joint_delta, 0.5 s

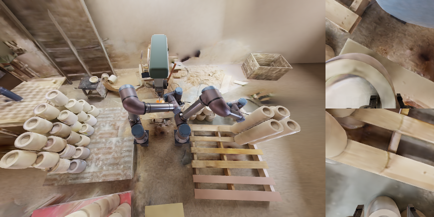R joints 11 -62 99 -127 -90 -93, 243 -809 367, 0 1 -100, -25 97 1, 61. L joints 23 -83 113 -120 -91 -97, 309 -173 456, 0 -1 -100, -50 87 0, 28. Camera -340 -8 1534, 51 -1 -86, -1 -100 0

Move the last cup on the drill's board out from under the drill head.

R500500500500500500499 L501504506493500500472
